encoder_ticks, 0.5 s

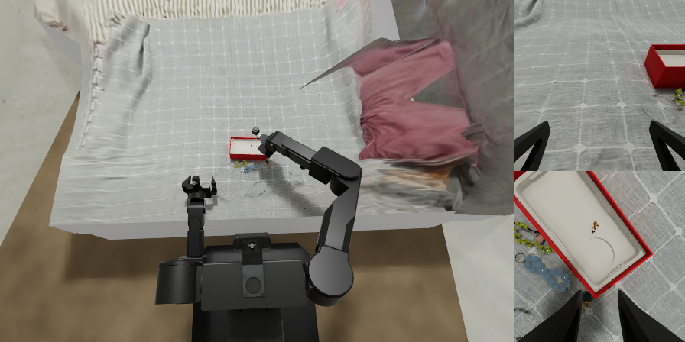R joints -74 22 94 -68 -77 0 55, 575 -76 94, 26 22 -94, 74 -67 5, 36. L joints -3 -5 1 105 5 -1 -31, 450 221 75, 94 -2 -34, -2 -100 0, 99. Camera -1 0 1235, 38 -3 -93, -4 -100 1
1209,2302,3117,1279,1174,2050,2678,36,2011,1996,2055,3239,2100,2039,1694,99

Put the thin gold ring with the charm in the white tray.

1185,2372,3167,1228,1199,2201,2722,50,2009,1993,2057,3239,2103,2038,1696,99
